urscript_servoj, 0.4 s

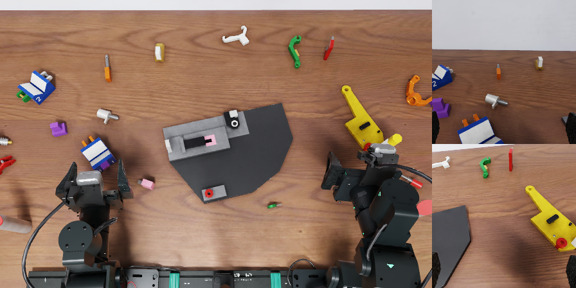R joints -6 30 23 -23 -5 3, 254 -265 183, 87 -2 -48, -7 -99 -8, 95. L joints 4 2 1 -7 -2 1, 242 274 170, 99 10 -13, 9 -99 -4, 95. Camera 41 24 908, 32 0 -95, 0 -100 0
servoj([-0.1089, 0.5168, 0.4051, -0.3966, -0.0844, 0.0604]) # right
rq_move(0) # right
servoj([0.0681, 0.0340, 0.0136, -0.1170, -0.0370, 0.0198]) # left
rq_move(0) # left

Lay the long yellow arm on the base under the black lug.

servoj([-0.1775, 0.7596, 0.6417, -0.5340, -0.0726, 0.3312]) # right
rq_move(26) # right
